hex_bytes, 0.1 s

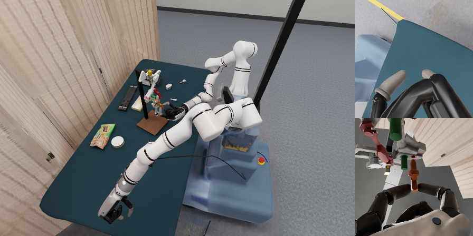R -91 793 759, -71 -69 11, -49 38 -78, 10, tips 14 97 111, 5 113 147, -8 77 94, -25 82 78, -43 76 77. L -202 820 197, 38 92 -6, -91 36 -21, 24, tips 18 95 116, 44 117 141, 34 76 79, 51 74 70, 61 81 51. Camera 1053, 0 76 64, 100 0 0

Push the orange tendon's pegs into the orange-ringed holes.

85D80E80E7FF8027EDFFF80080080080080080080080080080080080080080080084578F91583379A833B33800800800800800800800800800800800800800800800
